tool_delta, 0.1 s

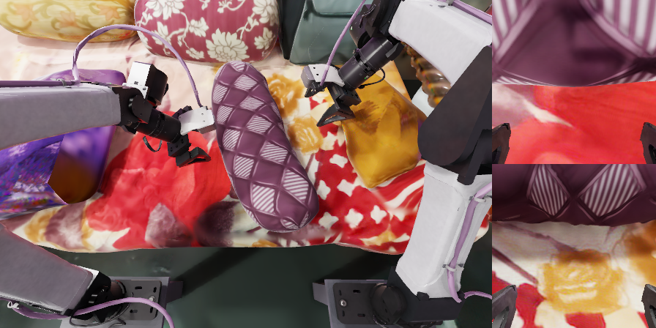R 172 424 369, -52 85 -10, -18 0 98, 90. L -118 479 300, 57 81 15, 25 1 -97, 90. Camera 648, -1 90 45, 100 1 0

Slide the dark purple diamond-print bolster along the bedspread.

R503496529504508495500 L504505503497502499500
